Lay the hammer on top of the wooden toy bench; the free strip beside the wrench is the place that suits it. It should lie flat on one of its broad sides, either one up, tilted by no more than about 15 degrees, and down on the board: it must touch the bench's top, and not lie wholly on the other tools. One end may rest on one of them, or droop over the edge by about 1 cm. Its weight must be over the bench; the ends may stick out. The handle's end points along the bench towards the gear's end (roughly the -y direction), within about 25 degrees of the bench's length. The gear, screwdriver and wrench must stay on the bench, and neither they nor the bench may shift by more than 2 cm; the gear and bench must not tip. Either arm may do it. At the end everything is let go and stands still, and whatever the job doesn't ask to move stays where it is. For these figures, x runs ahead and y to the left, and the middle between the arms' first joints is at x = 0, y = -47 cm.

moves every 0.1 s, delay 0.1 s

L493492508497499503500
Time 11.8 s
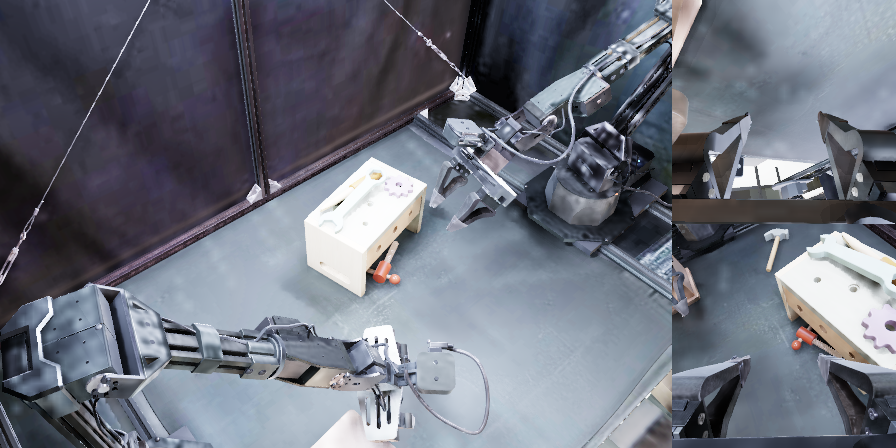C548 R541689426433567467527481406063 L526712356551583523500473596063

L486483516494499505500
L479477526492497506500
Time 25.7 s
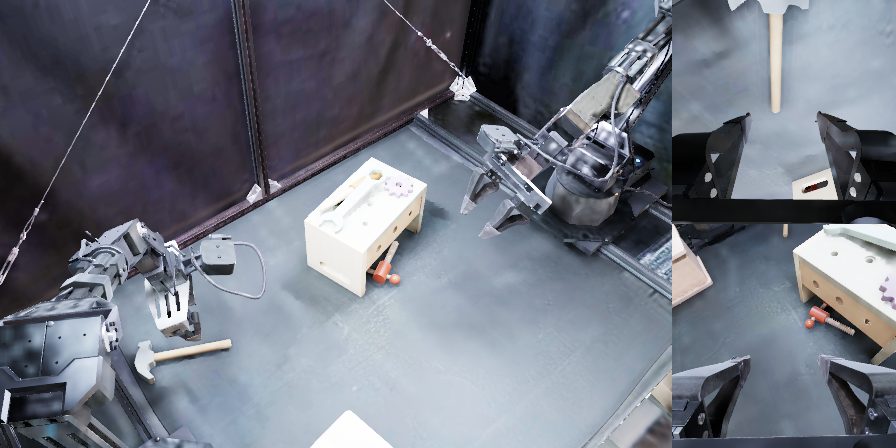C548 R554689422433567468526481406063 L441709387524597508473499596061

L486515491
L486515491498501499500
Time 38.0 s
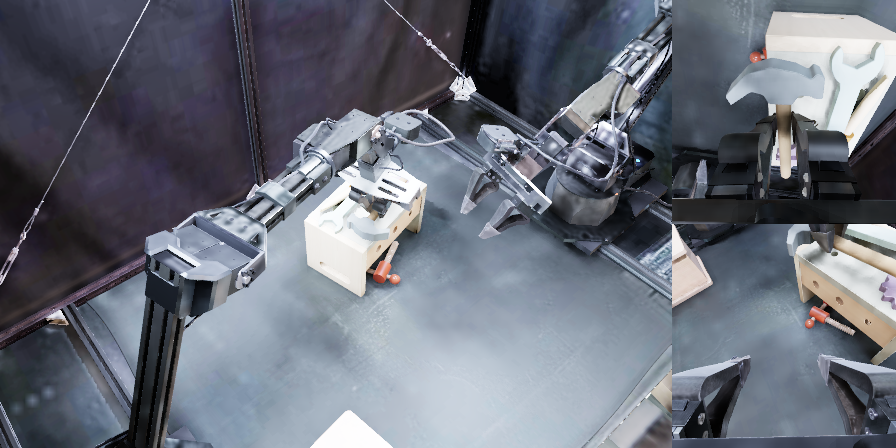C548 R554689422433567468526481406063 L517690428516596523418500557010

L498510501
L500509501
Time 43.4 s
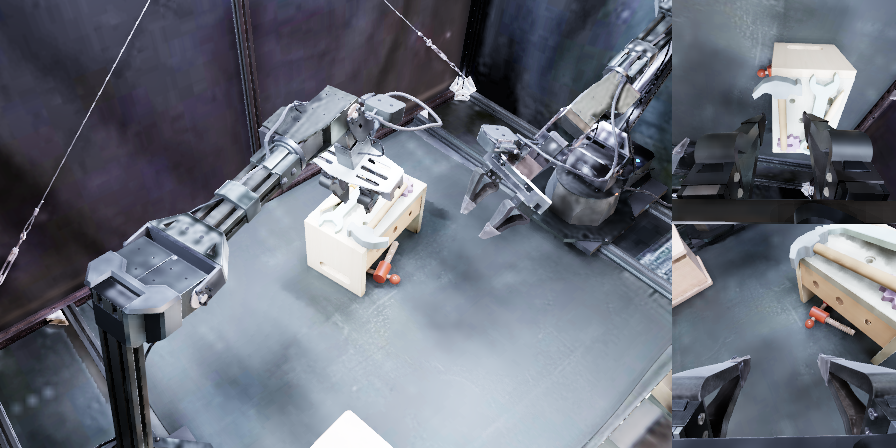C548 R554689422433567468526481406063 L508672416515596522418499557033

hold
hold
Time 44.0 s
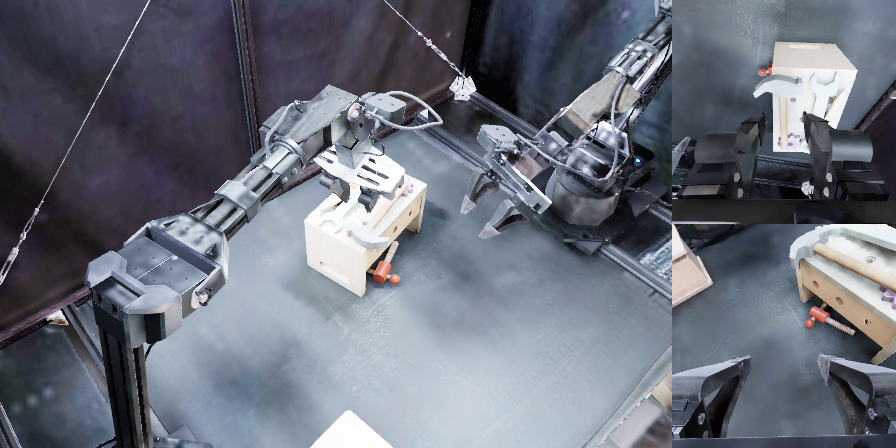C548 R554689422433567468526481406063 L508671416515596523418499557033

hold
hold
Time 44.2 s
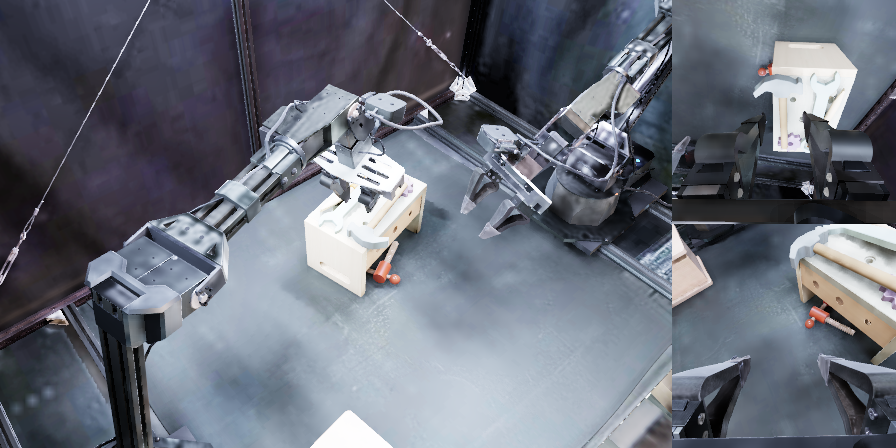C548 R554689422433567468526481406063 L508671416515596523418499557033

hold
hold
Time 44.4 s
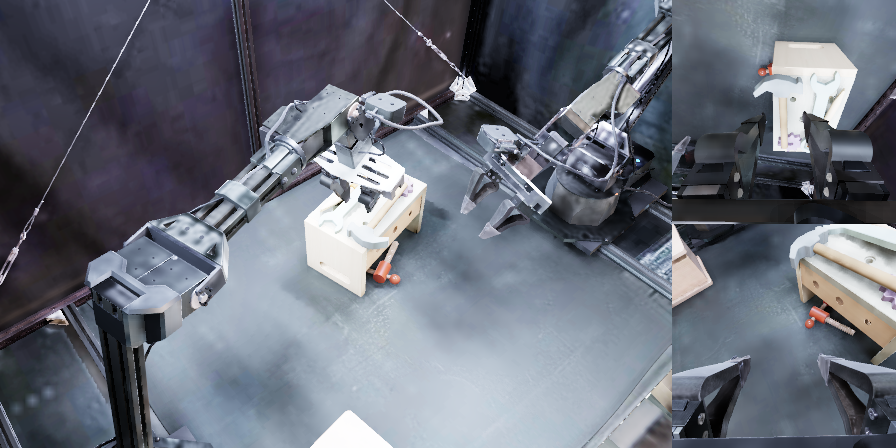C548 R554689422433567468526481406063 L508671416515596523418499557033

hold
hold
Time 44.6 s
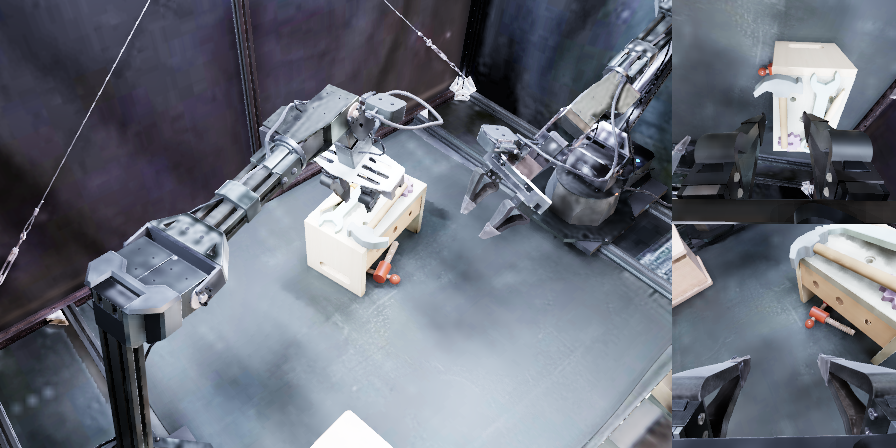C548 R554689422433567468526481406063 L508671416515596523418499557033

done
